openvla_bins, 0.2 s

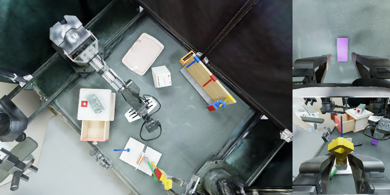R 79 330 648, -81 -35 46, 46 -87 16, 22. L -27 60 838, 1 15 99, -84 54 -7, 41. Camera 885, 0 -14 -99

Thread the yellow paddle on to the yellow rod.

134 131 130 133 118 131 0 127 131 140 128 128 128 177
